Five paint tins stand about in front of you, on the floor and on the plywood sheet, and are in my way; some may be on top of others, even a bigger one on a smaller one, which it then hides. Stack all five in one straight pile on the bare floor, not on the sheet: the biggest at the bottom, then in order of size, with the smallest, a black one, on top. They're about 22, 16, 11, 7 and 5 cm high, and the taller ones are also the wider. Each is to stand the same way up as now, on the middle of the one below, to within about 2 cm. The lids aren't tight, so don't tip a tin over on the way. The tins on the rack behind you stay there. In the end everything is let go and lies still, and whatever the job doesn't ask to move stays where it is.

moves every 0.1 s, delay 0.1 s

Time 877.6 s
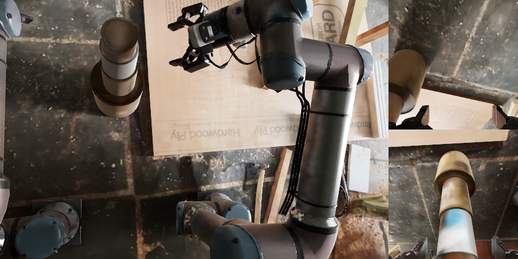C572 R527659325436577499503500400087 L438696361552583523460500592088

L438583498499496500500
L411620486499494499500
L430596485500495499500
L414620470500493499500
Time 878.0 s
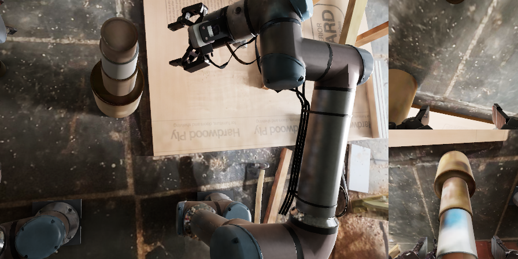C572 R527659325436577499503500400087 L419721361551583525456500590088

L435592473500495499500
L427607459500494499500
L447580466500495499500
L444587456500495499500
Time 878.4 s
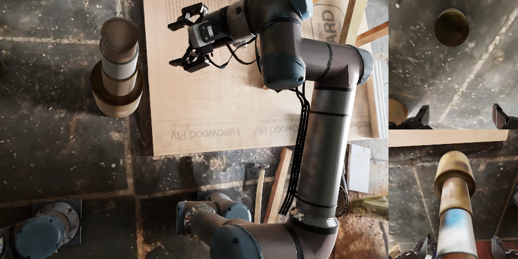C572 R527659325436577499503500400087 L401746355550582527452500588088

L449583454500495499500
L458571458500496499500
L471552468500497499500
L483533479
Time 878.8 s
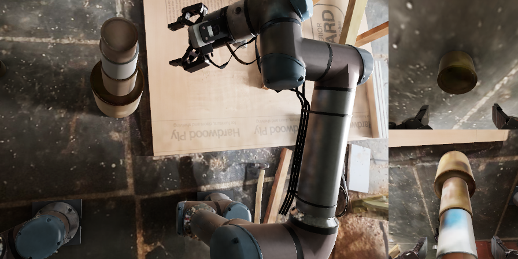C572 R527659325436577499503500400087 L389765345549582529449500586088

L491518488
L496510494
L498506497
L500504498
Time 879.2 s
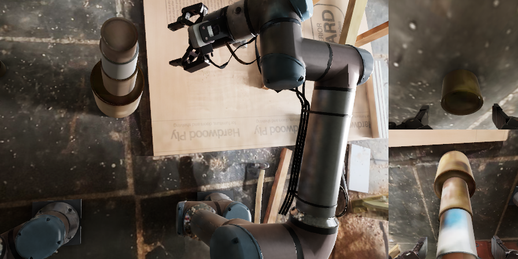C572 R527659325436577499503500400087 L386770342549582530448500585088

hold
hold
hold
L501498501
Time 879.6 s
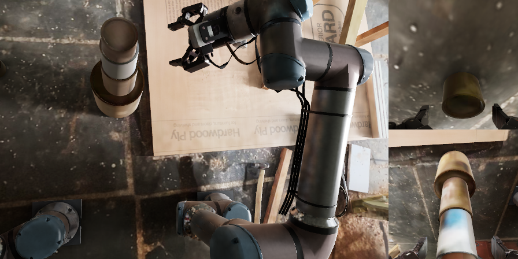C572 R527659325436577499503500400087 L385771341549582530448501585088

L501498501
L500498501
L500498501
L500498501
L500498501
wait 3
